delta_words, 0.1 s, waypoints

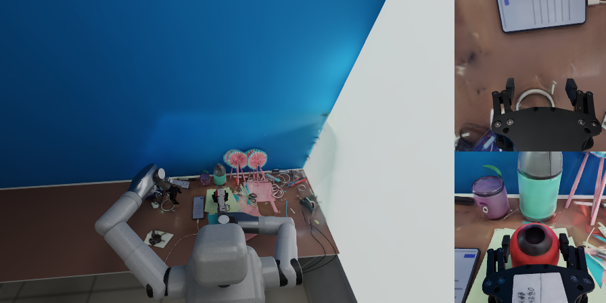R -55 1084 610, -12 34 93, 99 0 13, 64. L -318 1066 575, 30 95 -1, -4 0 -100, 69. Camera 1189, 0 74 67, 100 1 0

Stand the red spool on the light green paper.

R left 2 down 14 near 2 tipaway 0 close 14 L right 0 tipaway 0 open 1
